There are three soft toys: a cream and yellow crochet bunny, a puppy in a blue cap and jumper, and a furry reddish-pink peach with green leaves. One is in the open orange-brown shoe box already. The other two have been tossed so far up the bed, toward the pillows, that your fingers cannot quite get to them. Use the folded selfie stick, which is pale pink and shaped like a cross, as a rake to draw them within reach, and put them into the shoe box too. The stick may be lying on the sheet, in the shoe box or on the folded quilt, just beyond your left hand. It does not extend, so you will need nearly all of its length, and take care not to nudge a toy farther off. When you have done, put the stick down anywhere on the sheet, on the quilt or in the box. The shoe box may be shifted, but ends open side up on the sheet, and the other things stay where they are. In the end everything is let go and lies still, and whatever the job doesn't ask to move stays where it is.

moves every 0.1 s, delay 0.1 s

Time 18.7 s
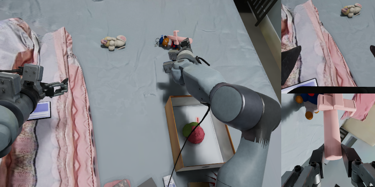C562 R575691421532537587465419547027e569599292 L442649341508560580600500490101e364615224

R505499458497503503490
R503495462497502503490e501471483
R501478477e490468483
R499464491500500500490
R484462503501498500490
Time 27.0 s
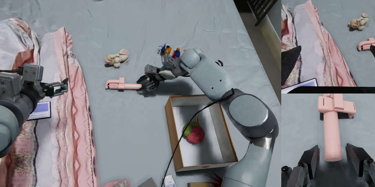C562 R513714368435576496502506600048e586622293 L442649341508560580600500490101e364615224

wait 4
R500493500
R500486499
R498471502502499498500
R497461505504498497500
R490463516511495491540
R485472525516493485540
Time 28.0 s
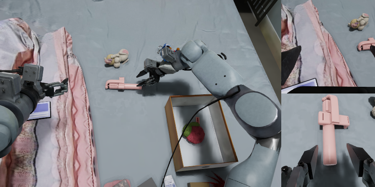C562 R513704369437578498501503600048e586615292 L442649341508560580600500490101e364615224

R477477530520491482540
R479481534522491481524
R478482534522491480512
R479483534522491480500
R480484531518492483500
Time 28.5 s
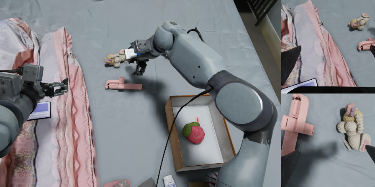C562 R501693387465590527479465591101e568601293 L442649341508560580600500490101e364615224

R483486528514494486500
R490489522509497492500e486505504
R495492513504499497500e499509504
R498498505
R500499502
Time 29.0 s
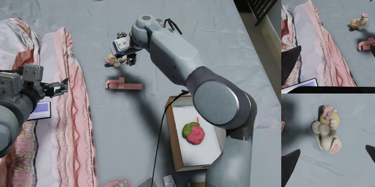C562 R494688397477588541466453581101e557599293 L442649341508560580600500490101e364615224

hold
hold
hold
R498504500500500500484
R494507501500500500484
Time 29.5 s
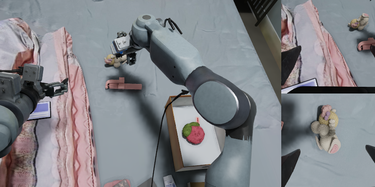C562 R494688398477588541466453582101e557599294 L442649341508560580600500490101e364615224

R486516503500499500489
R479522505e490523509
R478529507e487530511
R477532509
R483532512
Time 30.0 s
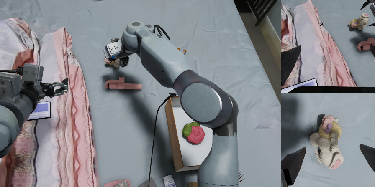C562 R486699399477588541465453581086e551609297 L442649341508560580600500490101e364615224

R488529514
R495523514
R497519511e494531504
R498511507
R495506503
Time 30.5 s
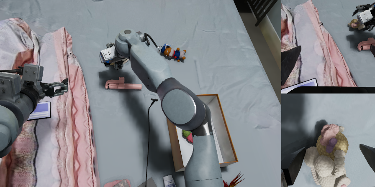C562 R481711404478588541464453581086e543624300 L442649341508560580600500490101e364615224

R498501503501501501460
R498500500500501501460
R501500500500500500460
R502499501500500500468
R502499501500500500476
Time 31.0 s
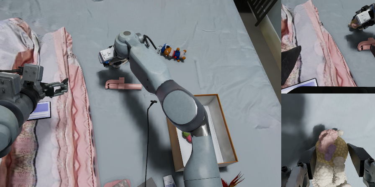C562 R479713405477588541465453581049e543628300 L442649341508560580600500490101e364615224

R502500501500500500477
R501500500500500500477
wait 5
R501494498
R501489496
R503476491
R505467485
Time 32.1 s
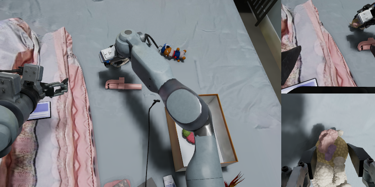C562 R481710404478588541466453581048e547625300 L442649341508560580600500490101e364615224

R514462477500500501490
R521465470500500502490
R531471464499500502490e561473482
R536476459499501503490e563478477
R539478456498501503490
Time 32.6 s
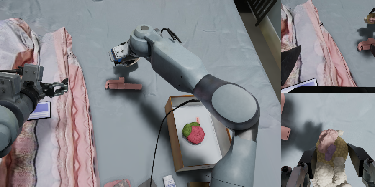C562 R495693392477588542469452582048e571609295 L442649341508560580600500490101e364615224

R539478456499500502490
R540478457499501503490
R542478458499501503490
R542478459499501502490
R542478459499502502490
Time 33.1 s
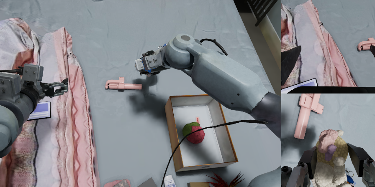C562 R519681373474587541475453584048e601602278 L442649341508560580600500490101e364615224

R543482459499502503490
R544486459499501503490
R545493458499501502490
R545496458499502502490e535515447
R545500457499502503490e532522445
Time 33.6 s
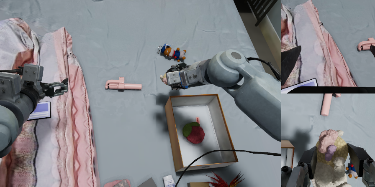C562 R544674353472587541481453586048e623605254 L442649341508560580600500490101e364615224

R546501458499502503490
R542502461499502503490
R537501465500502503490
R524500476
R514499485
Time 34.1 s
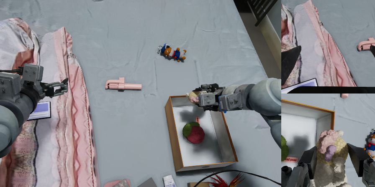C562 R567675336470586540486454588048e637621230 L442649341508560580600500490101e364615224

R506499493
R501499498
hold
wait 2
R500506501
R500513501
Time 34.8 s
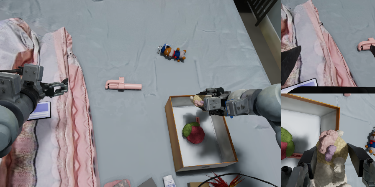C562 R570675332469586541486453587048e638626225 L442649341508560580600500490101e364615224

R500532500499500501490
R500546499
R501553497
R500551497
R500542497
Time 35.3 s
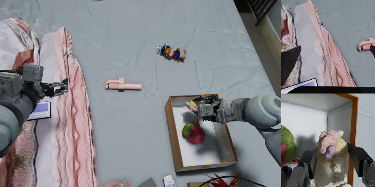C562 R571690333468585541487453587048e638628224 L442649341508560580600500490101e364615224

R500533497
R500520499
R500513499
R500506500500500500522
R500503499499500500522
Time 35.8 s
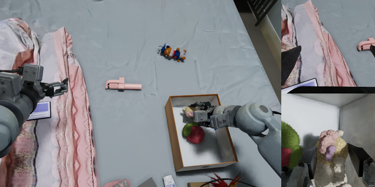C562 R571704333468586541487454588049e638628225 L442649341508560580600500490101e364615224

R500501500500500500518
R501501500500500500506
hold
hold
hold
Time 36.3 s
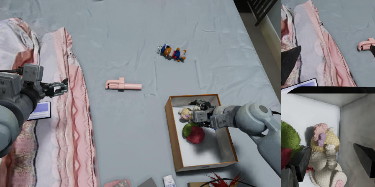C562 R571705333468586540487454588069e638629225 L442649341508560580600500490101e364615224

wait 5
R501496498
R503492496
R505477493
R507464491
R504452498
R502446503501501500500
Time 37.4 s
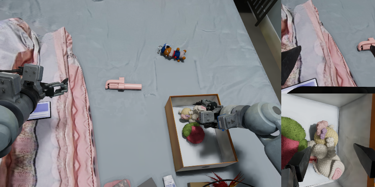C562 R574695329468586539487455588069e639631222 L442649341508560580600500490101e364615224

R498455520501504500500
R495467535501507500500
R494485548499510500522
R494497558498512500522
R495505562498512499516
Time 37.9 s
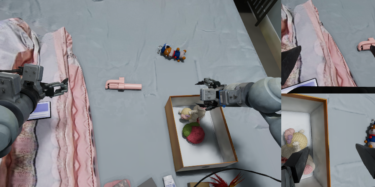C562 R570679344471586543498455589081e635619234 L442649341508560580600500490101e364615224

R494506563498513500505
R494507563498514500500
R494508563498513500500
R493511562498513500500
R494513563498514500500e455494554
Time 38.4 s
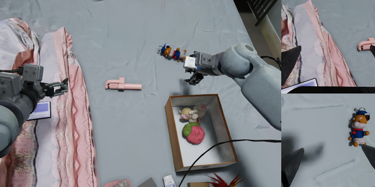C562 R563682373480587544517459589091e620605260 L442649341508560580600500490101e364615224

R493514563498514500500e450500553
R496513563499514499500
R497511554500512500500
R497508547500509501500
R499505530499506501500
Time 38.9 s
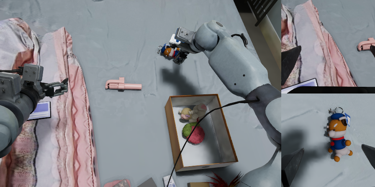C562 R556690405491589545539462584091e594608286 L442649341508560580600500490101e364615224

R500502517500503500500
R501499507
R498499502e494496502
R497500500e495496501
R499498501
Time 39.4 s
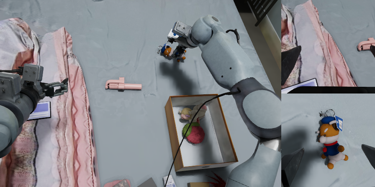C562 R556691411492589545543463582091e585612291 L442649341508560580600500490101e364615224

R498497501
R498497501
R498498501
hold
hold
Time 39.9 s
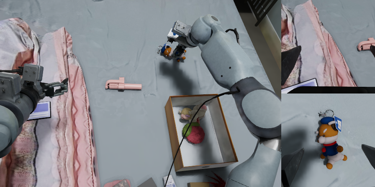C562 R556691412492589545542462582091e585611291 L442649341508560580600500490101e364615224

hold
hold
R500504502500500500490
R500509504500499500490
R499523508500498500493
R499533512499497500500
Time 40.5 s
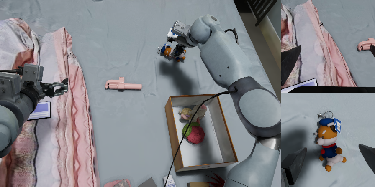C562 R555693413491589546541461583083e583613292 L442649341508560580600500490101e364615224

R499539514499497500500
R502538516500498500500
R503532514
R503525512
R502515509
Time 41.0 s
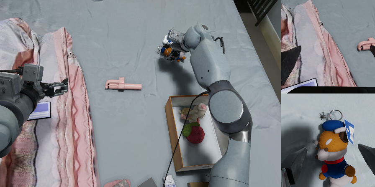C562 R553709420489589545537462585082e572628298 L442649341508560580600500490101e364615224

R503509505
R503504502500500500460
R501503500500500500460
R501503499500500500465
R500502499500500500483
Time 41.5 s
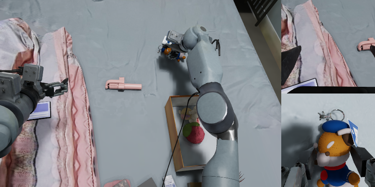C562 R554712422489589545537462584052e567634300 L442649341508560580600500490101e364615224

R501501499500500500489
R501501500500500500490
R501501500500500500491
R501501500500500500491
hold
